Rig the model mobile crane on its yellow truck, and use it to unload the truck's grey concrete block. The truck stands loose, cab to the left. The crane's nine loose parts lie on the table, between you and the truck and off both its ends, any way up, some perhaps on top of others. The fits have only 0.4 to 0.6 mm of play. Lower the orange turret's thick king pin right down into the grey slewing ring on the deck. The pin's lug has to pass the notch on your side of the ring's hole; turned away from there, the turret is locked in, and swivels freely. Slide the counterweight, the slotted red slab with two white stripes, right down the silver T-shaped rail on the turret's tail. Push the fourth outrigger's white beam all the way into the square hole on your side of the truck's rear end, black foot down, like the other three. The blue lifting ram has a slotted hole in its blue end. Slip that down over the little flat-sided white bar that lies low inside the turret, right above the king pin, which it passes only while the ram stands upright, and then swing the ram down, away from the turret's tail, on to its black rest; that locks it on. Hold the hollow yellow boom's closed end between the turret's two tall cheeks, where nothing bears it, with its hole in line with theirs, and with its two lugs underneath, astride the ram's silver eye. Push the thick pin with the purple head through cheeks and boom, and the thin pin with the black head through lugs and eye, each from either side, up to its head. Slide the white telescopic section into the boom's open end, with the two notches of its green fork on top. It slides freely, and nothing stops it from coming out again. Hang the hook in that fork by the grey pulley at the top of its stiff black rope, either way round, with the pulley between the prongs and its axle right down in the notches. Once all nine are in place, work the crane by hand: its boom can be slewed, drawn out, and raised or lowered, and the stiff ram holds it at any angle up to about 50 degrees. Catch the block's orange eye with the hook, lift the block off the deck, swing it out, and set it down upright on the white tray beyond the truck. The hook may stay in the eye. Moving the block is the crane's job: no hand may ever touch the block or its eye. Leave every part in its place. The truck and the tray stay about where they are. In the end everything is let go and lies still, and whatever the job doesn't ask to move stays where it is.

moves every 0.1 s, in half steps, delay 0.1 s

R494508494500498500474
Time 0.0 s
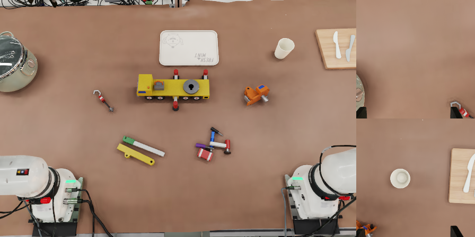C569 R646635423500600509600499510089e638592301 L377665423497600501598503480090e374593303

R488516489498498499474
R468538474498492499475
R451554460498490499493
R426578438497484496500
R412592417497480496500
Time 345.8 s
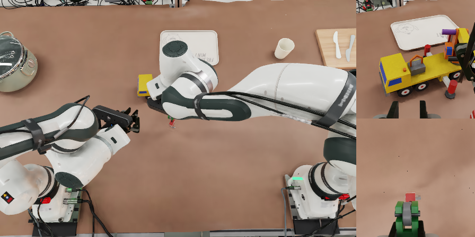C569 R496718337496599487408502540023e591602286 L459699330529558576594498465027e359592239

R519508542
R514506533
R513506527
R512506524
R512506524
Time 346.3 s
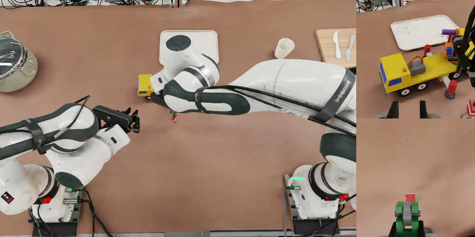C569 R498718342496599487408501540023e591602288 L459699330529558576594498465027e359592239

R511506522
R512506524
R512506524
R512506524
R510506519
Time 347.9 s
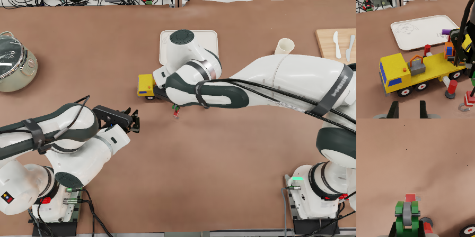C569 R500719347495599486409501540023e591603290 L459699330529558576594498465027e359592239

R501500494
R500500496
R502500496
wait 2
R496492503496508500490
R491486509492514502490
R483474518486522506490
R476466528482528509490
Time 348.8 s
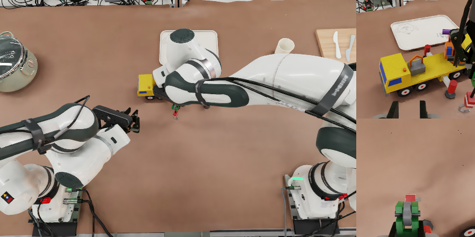C569 R499718347493598483410501544023e591603291 L459699330529558576594498465027e359592239

R472460535479534509490
R470458539478536511490
R469454545480538512490
R469450549482538513490
R473448551484538514490
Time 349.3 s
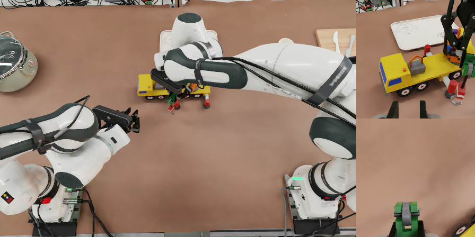C569 R494713351481594471420502560023e590605295 L459699330529558576594498465027e359592239

R474446554484540514490
R477446556485540515490
R481446558484540517490
R485446558486540518490
R487446559488540519490
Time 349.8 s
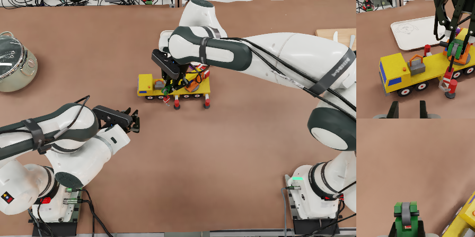C569 R490706358465587466435503576023e592605298 L459699330529558576594498465027e359592239

R491446559491542518490
R495444561491542518490
R499442558492544519490
R502442556494544520490
R503446554499544515490
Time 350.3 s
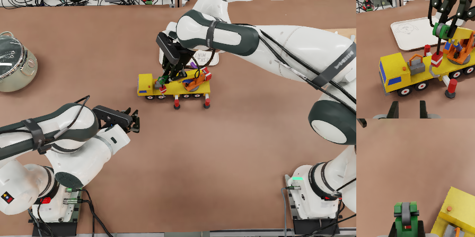C569 R487701366449580469454505589023e594605300 L459699330529558576594498465027e359592239

R503452554502546513490
R503456554502548508490
R503458554503548506490
R504460552504550505490
R506460553506550506490
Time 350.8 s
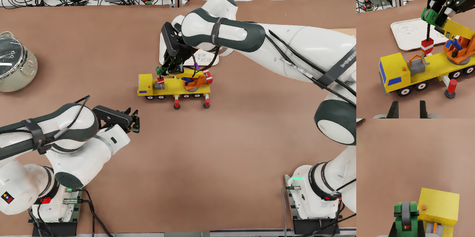C569 R485699374439577483478505598023e595603299 L459699330529558576594498465027e359592239

R510464553507548504490
R515466553505548503490
R519468553506548501490
R521472554504548500490
R518484548504542493490
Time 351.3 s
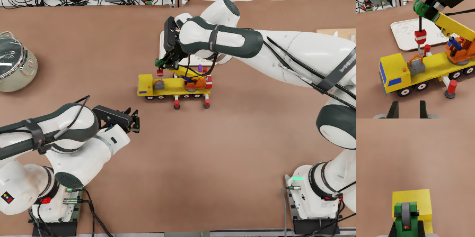C569 R484698382437578501506504600023e594603297 L459699330529558576594498465027e359592239

R516494542502536488490
R506514531501522476490e479514498
R497534523499510468490e463530505
R491542520500504466490
R486544518498500470490
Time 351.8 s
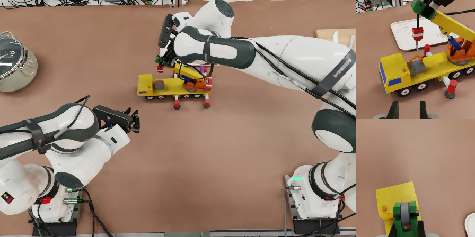C569 R484702385447585506518504598023e592605297 L459699330529558576594498465027e359592239

R491528518502502479490
R496518516504502484490
R501510516506502489490
R503506515506502492490
R503504515506502494490
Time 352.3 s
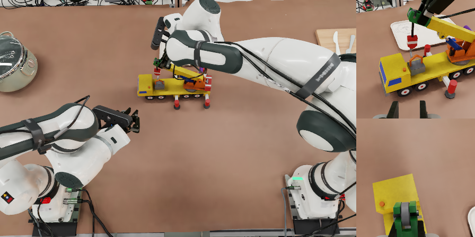C569 R482705385453588504518505598023e587609298 L459699330529558576594498465027e359592239

R503504515506502494490
R502504513506500494490
R502502513505500496490
R503502511
R503500511
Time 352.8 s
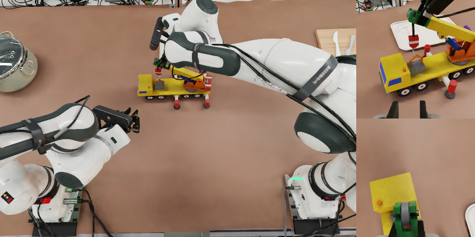C569 R482705386455589506519503598023e586609297 L459699330529558576594498465027e359592239

R504500509
R503500506
R503500504
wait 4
R501500498502494501490
R501500494502492501490
R500500487502486501490
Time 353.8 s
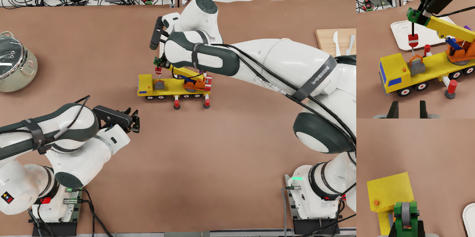C569 R483705387456589506518502598023e586609297 L459699330529558576594498465027e359592239

R500498479500482500490
R498498474500480500490
R498498470497478501490
R499496468497476501490
R501494464496476503490
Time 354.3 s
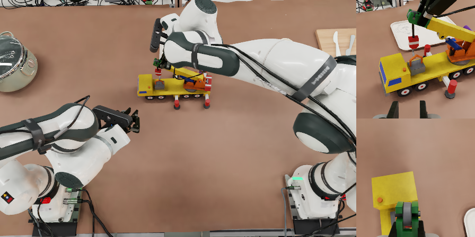C569 R482706385456590504509500600023e586609298 L459699330529558576594498465027e359592239

R501490464495478504490
R502484462496478507490
R501476464494482511490
R502468467494486515490
R500462470495490518490
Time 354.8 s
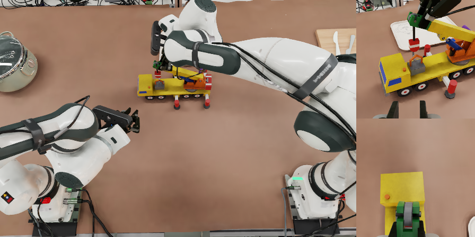C569 R482706383455590500500500600023e587609298 L459699330529558576594498465027e359592239

R500456470494492520490
R501450473495494522490
R501446473495496522490
R500446475497496523490
R498444474497498523490
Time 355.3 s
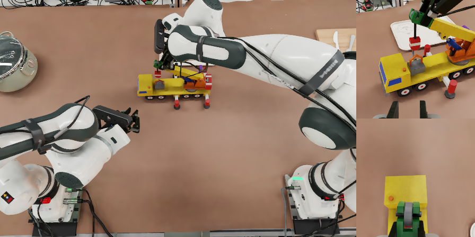C569 R483703383450587498497501600023e589608299 L459699330529558576594498465027e359592239

R498450474499498520490
R495454475498498517490
R493456476499498515490
R493456476497498514490
R493456476497498514490
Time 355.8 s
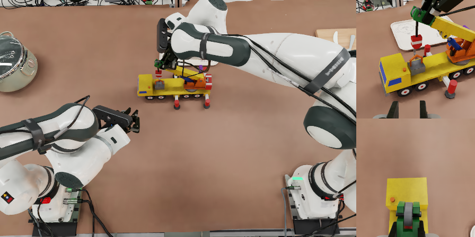C569 R484703382448585497497501600023e591606299 L459699330529558576594498465027e359592239

R493456476497498514490
R493456478498500512490
R494462481497500510490
R496470482497502505490
R496482486
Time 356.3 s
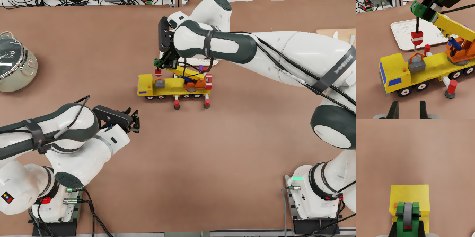C569 R483698381443582497496501600023e593604298 L459699330529558576594498465027e359592239

R495492488
R493500492
R493504492
R494506494
R497506496
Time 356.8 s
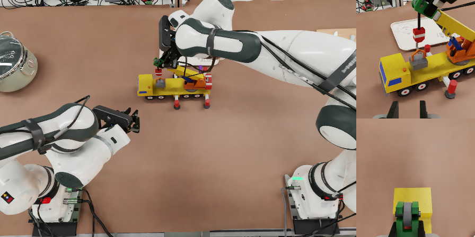C569 R483696380443582497496501600023e595603297 L459699330529558576594498465027e359592239

R498506499
R498506499
R498506499
R500506500
R499506502
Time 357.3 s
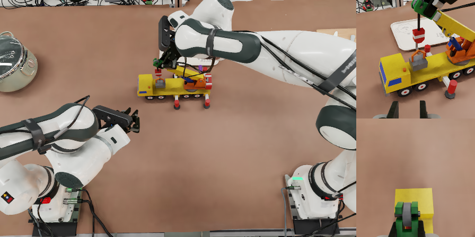C569 R483696379442582497497502600023e594603297 L459699330529558576594498465027e359592239

R501506503
R501506503
R501506503
R501506503
R501506503
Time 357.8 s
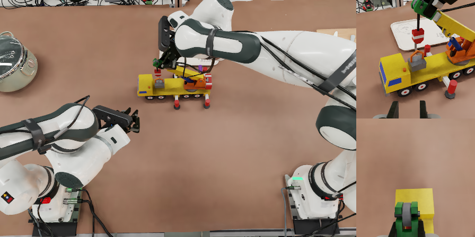C569 R483696379443582497497502600023e594603297 L459699330529558576594498465027e359592239

R501506503
R501506503
R501506503
R501504503
R501504503
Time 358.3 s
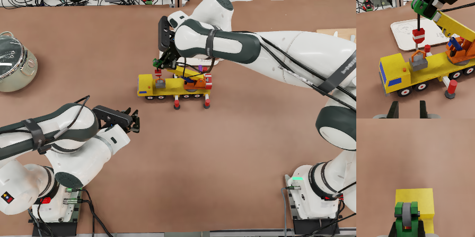C569 R483696379443582497497502600023e594603297 L459699330529558576594498465027e359592239

R501504503
R501504503
R500504504
R501504503
R501504503
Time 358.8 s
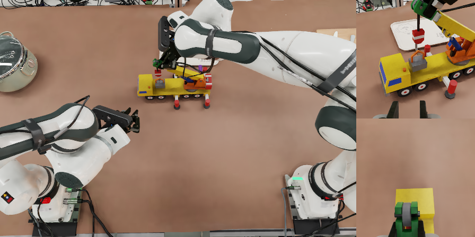C569 R482697379443582496497502600023e594603297 L459699330529558576594498465027e359592239

R503502504
hold
hold
hold
hold
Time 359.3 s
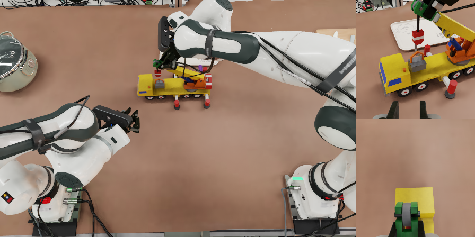C569 R483697379443582496497502600023e594603297 L459699330529558576594498465027e359592239

hold
hold
hold
hold
hold
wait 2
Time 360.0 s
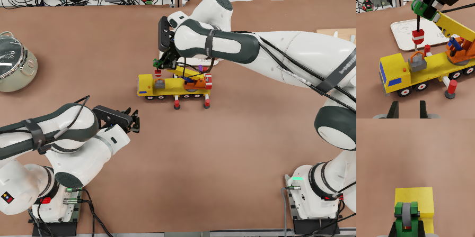C569 R483697379443582496497502600023e594603297 L459699330529558576594498465027e359592239

hold
hold
hold
hold
R500498509500506500490
R501498516500512500490
